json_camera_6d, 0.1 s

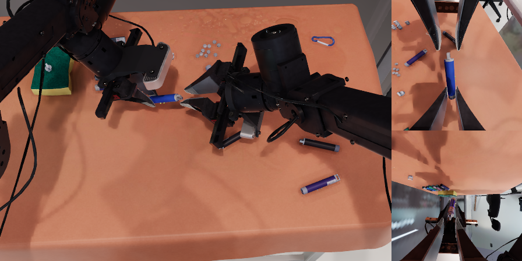R -11 -56 825, -80 1 59, -26 89 -37, 18. L -80 -55 874, 57 51 64, -29 86 -42, 13. Camera 850, 0 -42 -91
{"right": {"position": [-0.011, -0.056, 0.825], "rotation": [0.533, 0.454, 0.714, -0.262, 0.891, -0.371], "gripper": 0.018}, "left": {"position": [-0.080, -0.055, 0.874], "rotation": [0.764, -0.056, -0.643, -0.294, 0.857, -0.424], "gripper": 0.013}}

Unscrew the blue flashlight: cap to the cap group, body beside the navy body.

{"right": {"position": [-0.019, -0.056, 0.831], "rotation": [0.508, 0.509, 0.695, -0.291, 0.861, -0.417], "gripper": 0.017}, "left": {"position": [-0.080, -0.055, 0.874], "rotation": [0.764, -0.056, -0.643, -0.294, 0.857, -0.424], "gripper": 0.000}}
